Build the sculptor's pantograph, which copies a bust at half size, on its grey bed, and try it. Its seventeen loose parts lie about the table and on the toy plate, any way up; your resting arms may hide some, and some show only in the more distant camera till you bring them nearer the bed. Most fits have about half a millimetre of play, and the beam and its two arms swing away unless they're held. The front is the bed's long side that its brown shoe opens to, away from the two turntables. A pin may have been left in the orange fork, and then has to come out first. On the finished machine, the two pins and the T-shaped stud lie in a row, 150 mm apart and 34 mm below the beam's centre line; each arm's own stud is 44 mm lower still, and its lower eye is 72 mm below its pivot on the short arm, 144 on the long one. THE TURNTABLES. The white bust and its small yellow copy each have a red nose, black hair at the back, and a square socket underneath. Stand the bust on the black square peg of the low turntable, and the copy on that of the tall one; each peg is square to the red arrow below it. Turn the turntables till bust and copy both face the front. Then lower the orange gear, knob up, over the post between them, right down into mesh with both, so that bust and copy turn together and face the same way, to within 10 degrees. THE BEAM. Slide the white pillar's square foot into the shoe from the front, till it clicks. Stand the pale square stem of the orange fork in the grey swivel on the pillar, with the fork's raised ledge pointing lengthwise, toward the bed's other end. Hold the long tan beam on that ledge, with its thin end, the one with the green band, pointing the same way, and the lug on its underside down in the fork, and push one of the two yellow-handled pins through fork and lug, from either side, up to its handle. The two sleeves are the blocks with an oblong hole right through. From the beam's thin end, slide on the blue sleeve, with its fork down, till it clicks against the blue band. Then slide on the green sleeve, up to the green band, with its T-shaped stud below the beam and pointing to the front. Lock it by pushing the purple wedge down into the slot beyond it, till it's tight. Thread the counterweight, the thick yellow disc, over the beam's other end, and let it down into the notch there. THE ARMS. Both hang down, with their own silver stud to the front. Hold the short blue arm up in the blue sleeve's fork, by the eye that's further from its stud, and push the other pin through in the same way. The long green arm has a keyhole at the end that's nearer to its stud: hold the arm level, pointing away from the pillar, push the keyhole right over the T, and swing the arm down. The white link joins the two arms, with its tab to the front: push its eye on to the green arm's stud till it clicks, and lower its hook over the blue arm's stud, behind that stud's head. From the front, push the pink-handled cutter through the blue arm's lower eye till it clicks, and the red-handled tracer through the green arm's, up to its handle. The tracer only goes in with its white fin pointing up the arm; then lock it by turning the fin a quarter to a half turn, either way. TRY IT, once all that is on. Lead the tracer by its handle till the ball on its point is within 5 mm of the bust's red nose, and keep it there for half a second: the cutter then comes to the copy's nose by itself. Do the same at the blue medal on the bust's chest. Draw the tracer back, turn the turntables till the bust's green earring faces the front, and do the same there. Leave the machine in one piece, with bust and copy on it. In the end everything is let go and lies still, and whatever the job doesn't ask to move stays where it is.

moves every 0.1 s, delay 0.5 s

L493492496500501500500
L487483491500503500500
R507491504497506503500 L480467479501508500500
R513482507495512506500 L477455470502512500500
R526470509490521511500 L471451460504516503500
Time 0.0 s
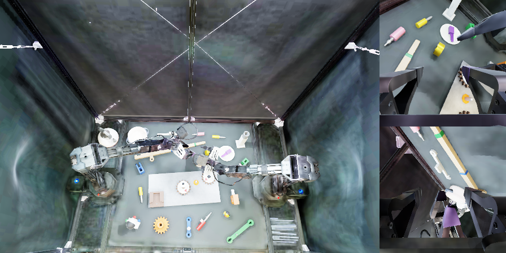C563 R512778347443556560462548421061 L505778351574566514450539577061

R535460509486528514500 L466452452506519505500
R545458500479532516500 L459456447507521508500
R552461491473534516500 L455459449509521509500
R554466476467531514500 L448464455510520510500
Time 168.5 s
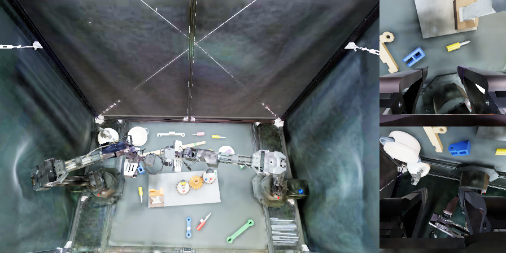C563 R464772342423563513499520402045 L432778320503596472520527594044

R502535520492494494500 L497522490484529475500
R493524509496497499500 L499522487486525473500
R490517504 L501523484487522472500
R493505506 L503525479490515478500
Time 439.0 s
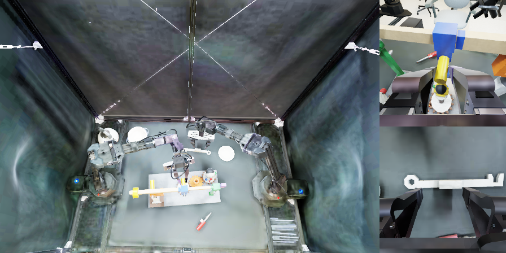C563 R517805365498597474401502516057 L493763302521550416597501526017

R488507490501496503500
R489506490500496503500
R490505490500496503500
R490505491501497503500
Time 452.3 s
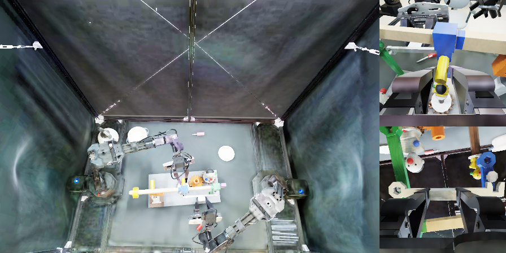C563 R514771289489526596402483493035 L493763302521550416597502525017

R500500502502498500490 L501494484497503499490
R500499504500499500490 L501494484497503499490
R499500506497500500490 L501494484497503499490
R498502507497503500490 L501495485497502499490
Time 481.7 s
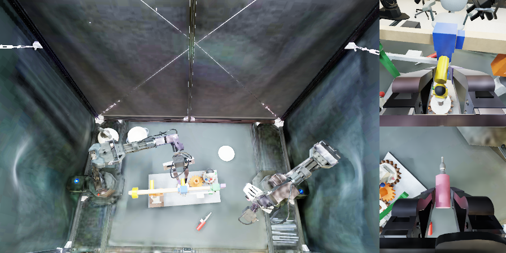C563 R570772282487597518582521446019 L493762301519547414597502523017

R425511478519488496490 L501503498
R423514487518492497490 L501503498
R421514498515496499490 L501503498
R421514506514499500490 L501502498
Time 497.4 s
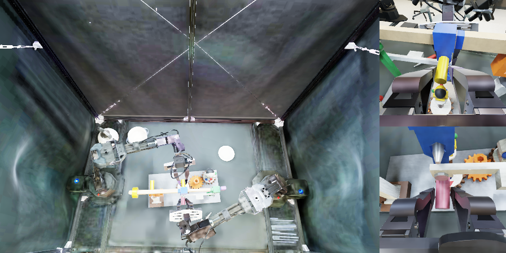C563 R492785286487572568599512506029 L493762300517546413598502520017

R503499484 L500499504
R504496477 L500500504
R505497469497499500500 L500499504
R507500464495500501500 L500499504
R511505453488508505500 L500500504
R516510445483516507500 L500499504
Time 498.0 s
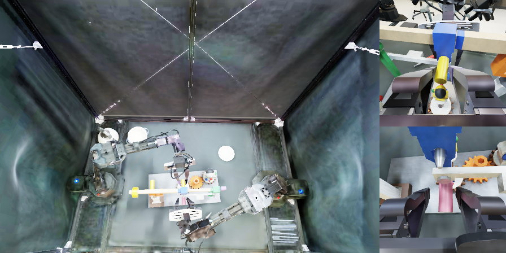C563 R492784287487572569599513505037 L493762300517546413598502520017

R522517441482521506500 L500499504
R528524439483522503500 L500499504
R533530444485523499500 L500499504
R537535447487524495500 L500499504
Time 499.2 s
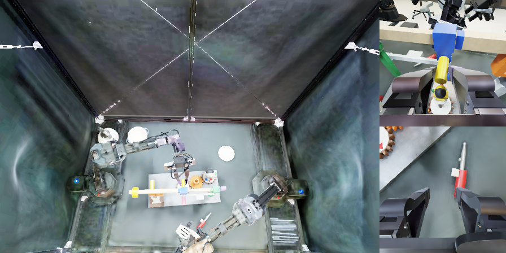C563 R510801255522587544576513437037 L493762300517546413598502520017

R504501490497499499500 L500499504
R505502490497499499500 L500499504
R505501491 L500499504
R505501491 L500499503
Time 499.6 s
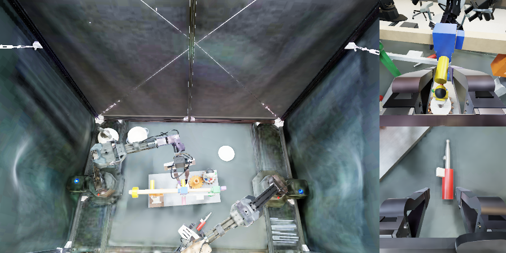C563 R512804254527586543573511432037 L493762300517546413598502520017

R506501490 L500500504
R506501491 L500499503
R506500491 L500499504
R506501491 L500498504
R506501491 L500499504
R506501491 L500499504
R506500491 L500500504
R506502492 L500499504
R506500491 L500499504
R506501491 L500499504
R506500491 L500499504
R506501491 L500499504
R506500491 L500499503
R505500492 L500499503
R505500493 L500499504
R505501493 L500499504
R504500493 L500499502
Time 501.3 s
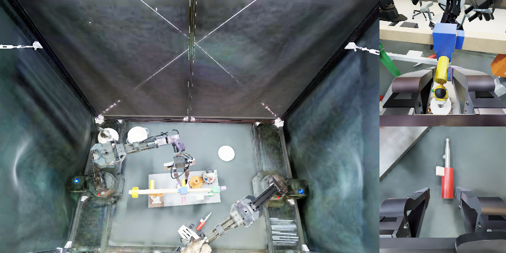C563 R512804253527586542573510432037 L493762300517546413598502520017

R504500493 L500500502
R504500493 L500500502
R509504494 L500499503
R514510495498498498500 L500499503
R513512497497499499500 L500499502
R510509498497499500500 L500499502
R507506498 L500500502
R507505498 L500499502
R506504499 L500499502
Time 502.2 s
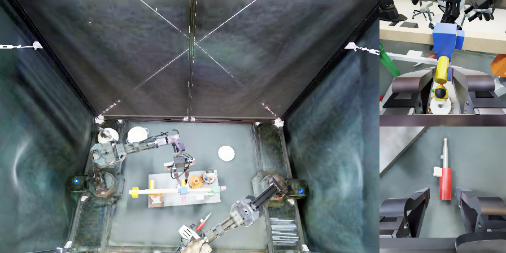C563 R514808254529586542573509432037 L493762300517546413598502520017

R506505499 L500499502
R506505500 L500499502
R506505500 L500499503
R505503499 L500499502
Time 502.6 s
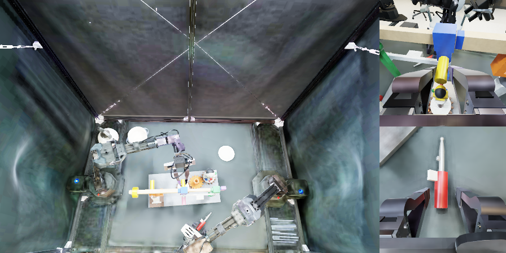C563 R516812255529586542573508433037 L493762300517546413598502520017

R506502499500501498463 L500499502
R506502499500500498463 L500499502
R506503499499500498477 L500499502
R506503499500500498481 L500499502
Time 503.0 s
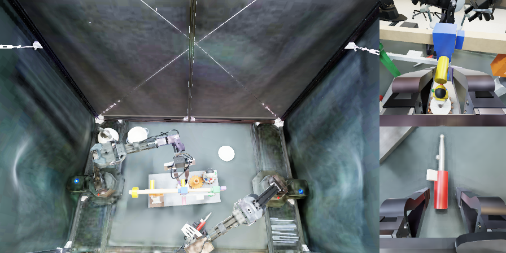C563 R516813255526588540574509433037 L493762300517546413598502520017

R506503499500500498481 L500499502
R505502499499500498481 L500499502
R503503499 L500499502
R500504500500500499490 L500499502
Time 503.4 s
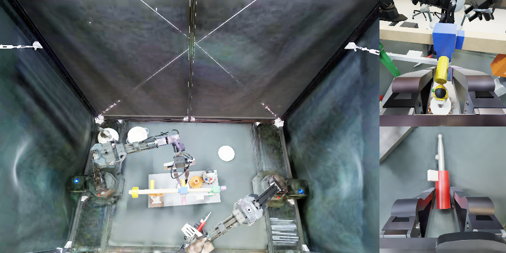C563 R516813255527588540573509433020 L493762300517546413598502520017

R499505501
R500506501
R500505500 L500499502
R501505501
R502505500
R501505501
R502505500
R501506500
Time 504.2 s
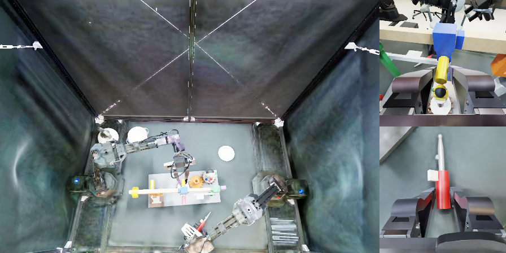C563 R515813255526588541573509433020 L493762300517546413598502521017

R502505500
R502506500
R501505501
R502505500
R502505500
R502506500
R502505500
R502505500
R501505501
R502505501499501500514
R502506501497501501505
R502505500496500502500
R503503501496501503500
R503500501497501502500
R503499500
R503498499
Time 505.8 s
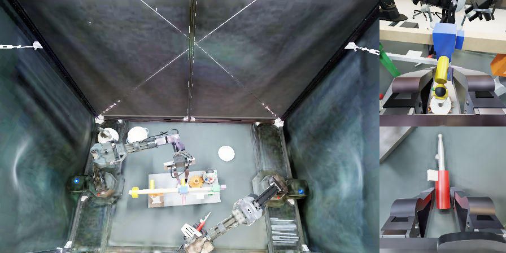C563 R515813255525588539573509433027 L493762301517546413598502521017

R503497499
R502498499499501500476
R502498499499500500476
R502498499499500500481
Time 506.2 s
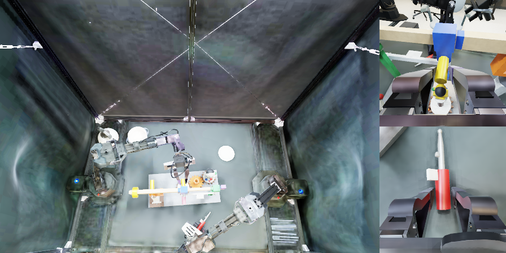C563 R515814255523590537573509432024 L493762301517546413598502521017

R502498499499500500481
R503498499499500500481
R503498499
R503498498
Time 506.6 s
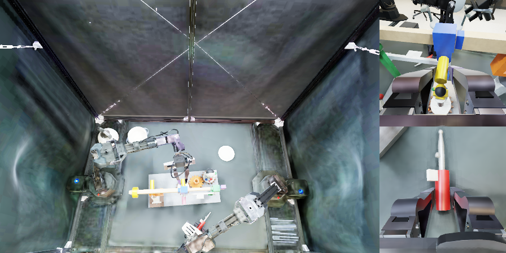C563 R515814255523590537573509432020 L493762301517546413598502521017

R502498498
R502498498
R502498498
R502498498
R502498497
R502498497
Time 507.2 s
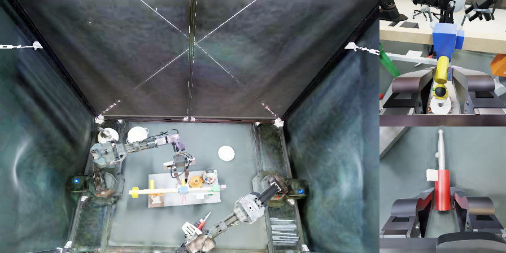C563 R515814256523590537573509432020 L493762301517546413598502521017

R502498498
R502498498
R503498498
R502498498
R502499498
R501499498
R501498497
R501499498
R501498498
R501498498
R501498498
R501499498
R501498498
R501499498
R502499497
R501498498
R501498497
R501489497
R501479497
R504472498501495505490
R506468498503490511490
R510476497506483517490
R514484494508478522490
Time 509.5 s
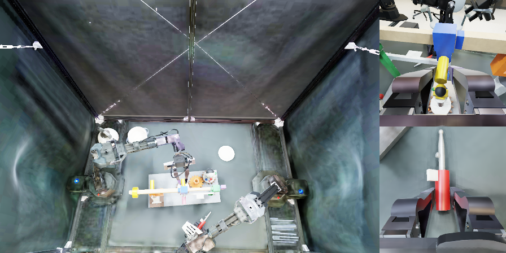C563 R516814256524590537573509432020 L493762301518546413598502521017

R515491495510476524490
R513493496510475524490
R512495499510475524490
R512496500510475524490
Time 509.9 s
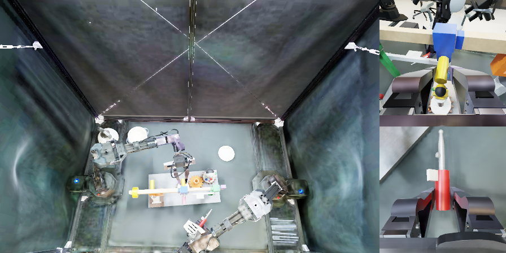C563 R517806259512590542577519438020 L493762301518546413598502521017

R513497501511474524490
R513497501511474524490
R513499504510476521490
R514501506510478519490
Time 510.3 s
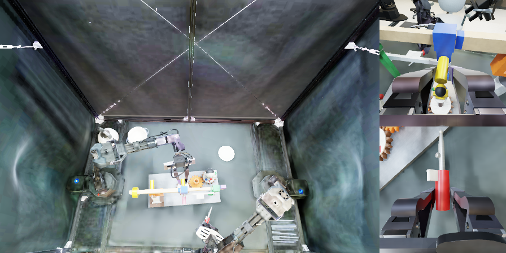C563 R521804259479583551581544461020 L493762301518546413598502521017

R511503509507485512490
R508503510504491506490
R505502506502496502490
R503502502
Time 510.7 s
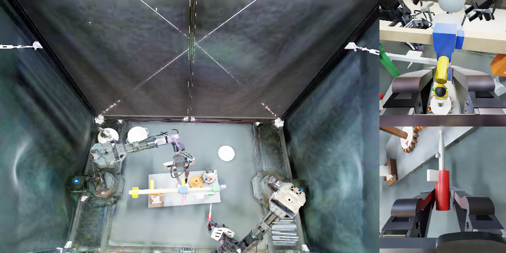C563 R526803261439563549569572493020 L493762301518546413598502521017

R501501498
R501501498
R502502498
R501501498
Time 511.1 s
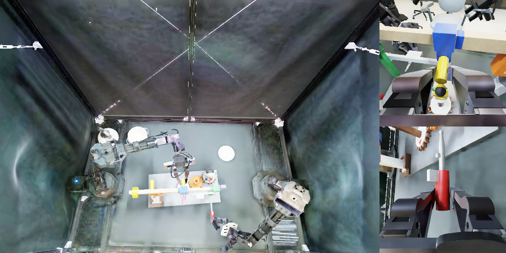C563 R528804265427553544561579505020 L493762301518546413598502521017

R502502498
R501501498
R502502498
R502502498
R501501498
R502502498
R502502498
R501501498
R501501498
R502502497
R502502498
R501501498
R501501497
R501502498
R502502498
R502502498
R502502498
R501501498
R502502498
R502501501
R502502503501499499490
R502502504
R502502505
R501502507
R499500507
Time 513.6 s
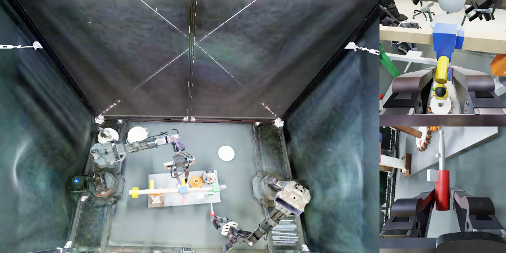C563 R529804266427553543561579505020 L493762301518546413598502521017

R499500506
R499500506
R500500505
R500501505
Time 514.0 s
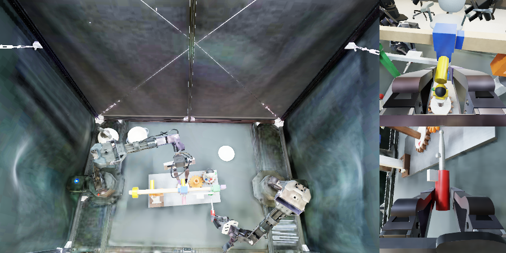C563 R529804267427553543561579506020 L493762301518546413598502521017

R500501504
R500501505
R500501506
R500501506
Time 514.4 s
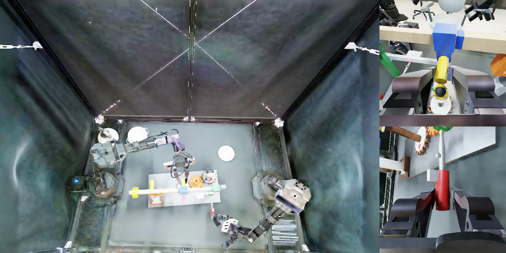C563 R529804269427553543561579506020 L493762301518546413598502521017

R500501505
R500500505
R500501508
R500501508
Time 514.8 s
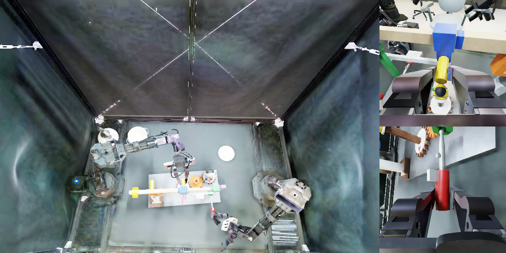C563 R529804270427553543561579506020 L493762301518546413598502521017

R500500508
R500501509
R500500506
R500501507
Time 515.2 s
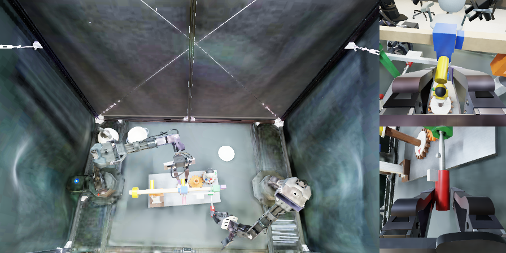C563 R529804272427553543561579506020 L493762301518546413598502521017

R500501507
R500502506
R499500502
R499500500500500499490
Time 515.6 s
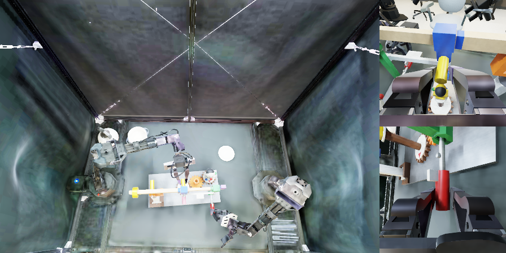C563 R529804275427553543561579506020 L493762301518546413598502521017

hold
hold
hold
hold
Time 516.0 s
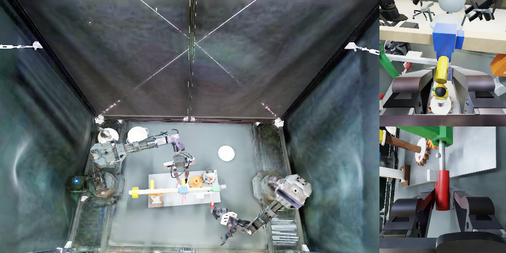C563 R529804277427553543561579506020 L493762301518546413598502521017

hold
hold
R499501503
R500501505501501500490
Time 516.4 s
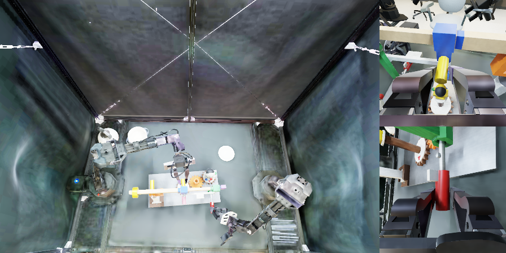C563 R529803277428554543562578506020 L493762301518546413598502521017

R500501505
R501502505
R501502507502500500490
R501502509
R501502509
R502503508502501500490
R502502507
R503502506
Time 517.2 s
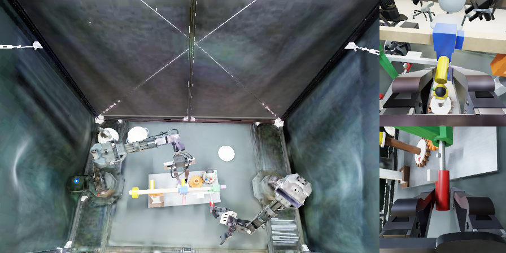C563 R528803278428554543562578505020 L493762301518546413598502521017

R504503506502499499490
R504502508501499499490
R503501508499500499490
R499498505497502501490
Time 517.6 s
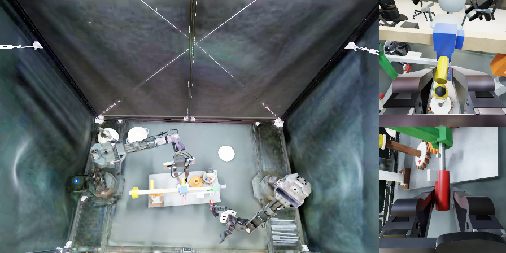C563 R528803279428553544562578506020 L493762301518546413598502521017

R497497503497503501490
R497497501497502501490
R497500501499502500490
R498503502501502500490
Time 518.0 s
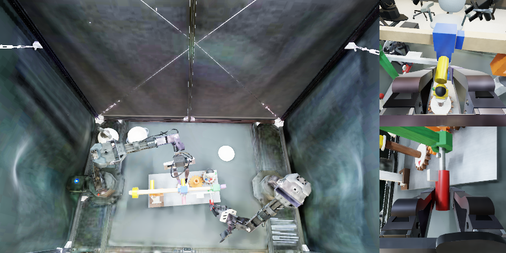C563 R528804281428553544562578507020 L493762301518546413598502521017

R499504502503502500490
R502505505504501499490 L500500499
R503505506503500499490 L500499499
R505506506504499498490 L500500497
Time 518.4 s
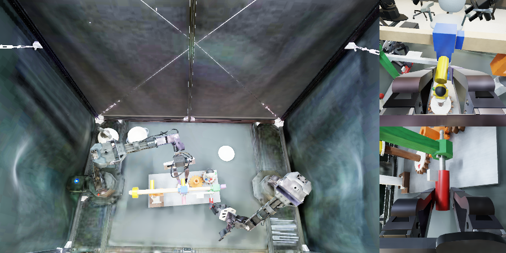C563 R528803282429554545562578504020 L493762301518546413598502521017

R505506506503500498490 L500499498
R504503506502499499490 L499499497
R503499505501497500490 L499499496
R504498507499497500490 L499499496
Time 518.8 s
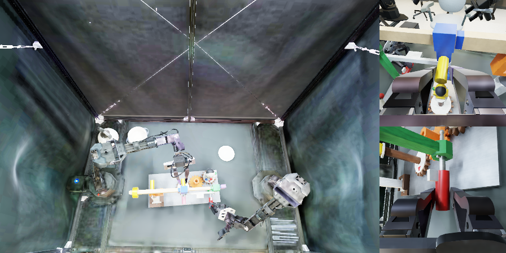C563 R527804283429553547562578505020 L493762301518546413598502521017

R503498506497497501490 L499499496
R502498507497499500490 L499499495
R501498506497501500490 L499499496
R499500504498502500490 L499499496
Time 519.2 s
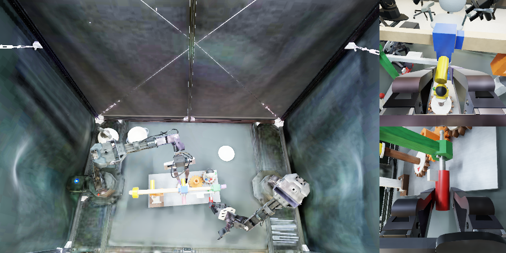C563 R528804284429552547562578507020 L493762301518547413598502521017

R497502503499503500490 L499499496
R498503504501503500490 L499499496
R499504504503503499490 L499499496
R502505506504501499490 L499499496
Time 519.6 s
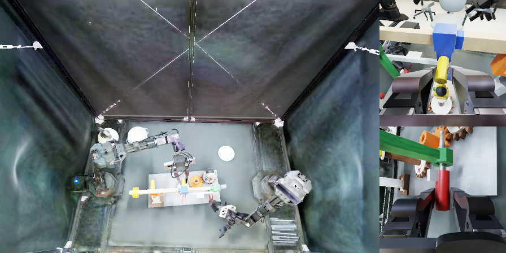C563 R528803285428553544562578506020 L494762301518547413598502522017

R503505506504500499490 L499499496
R505506508504499498490 L499499496
R506506508503499498490 L499499496
R505503506501498499490 L499499496
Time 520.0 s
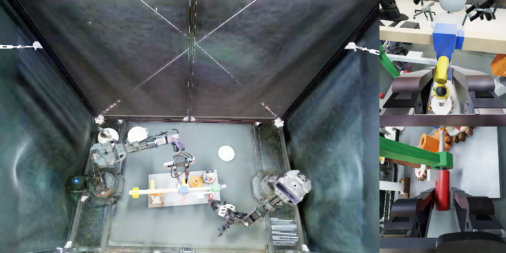C563 R527803287429553546562578504020 L494762301518547413598502522017

R504499503499497500490 L499499496
R502497501498499501490 L499499497
R499497498497500501490 L499500499
R498498498497501501490
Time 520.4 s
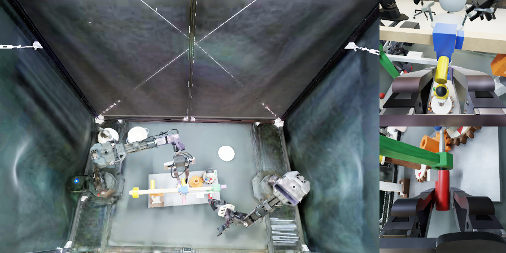C563 R527804288429552547562578508020 L494762301518547413598502522017

R498498498497501501490
R498498498
R499499499
hold
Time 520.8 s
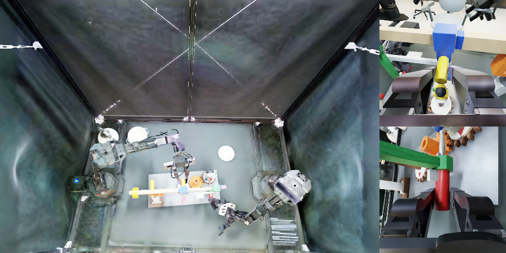C563 R528803288428552545562578508020 L493762301518547413598502521017

hold
hold
R501500500500500498490
R501500500500500495490
